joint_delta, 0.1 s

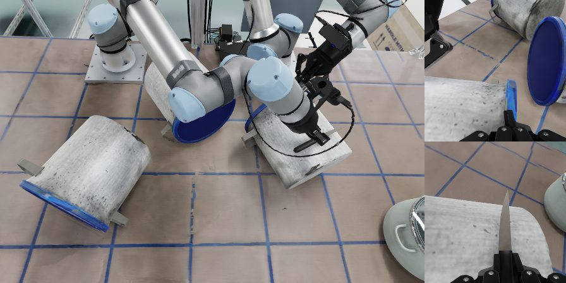R joints 125 -50 64 -129 -56 -75, 542 339 253, -3 67 -75, 89 35 28, 17. L joints -40 -58 -132 -101 44 114, 372 299 271, 39 -66 -64, -84 -54 5, 0. Camera 867 4 795, -49 6 -87, 2 100 6

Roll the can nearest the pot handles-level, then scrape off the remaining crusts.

R527517452542447507483 L541498509455520553501
